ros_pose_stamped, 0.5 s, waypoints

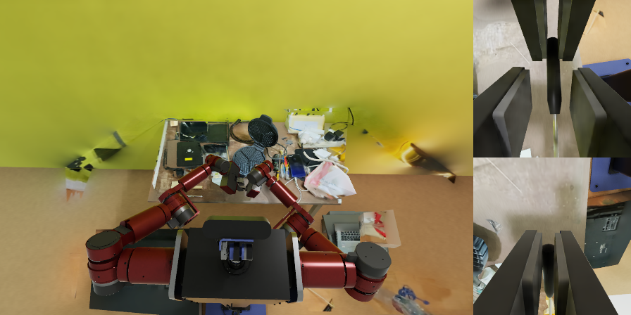R 456 -56 93, 4 27 -96, -99 15 0, 7. L 463 -14 98, -8 -52 -85, -99 16 0, 24. Camera -125 0 1342, 53 1 -85, 2 -100 0
right_pose: {position: {x: 0.4560, y: -0.0556, z: 0.0929}, orientation: {x: -0.645, y: 0.751, z: 0.091, w: 0.106}}
right_gripper: {position: 0.0071}
left_pose: {position: {x: 0.4633, y: -0.0138, z: 0.0980}, orientation: {x: 0.624, y: -0.732, z: 0.179, w: 0.209}}
left_gripper: {position: 0.0239}

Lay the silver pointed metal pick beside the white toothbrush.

right_pose: {position: {x: 0.4563, y: -0.0557, z: 0.0929}, orientation: {x: -0.643, y: 0.753, z: 0.090, w: 0.106}}
right_gripper: {position: 0.0475}
left_pose: {position: {x: 0.4627, y: -0.0138, z: 0.0978}, orientation: {x: 0.624, y: -0.732, z: 0.179, w: 0.209}}
left_gripper: {position: 0.0000}
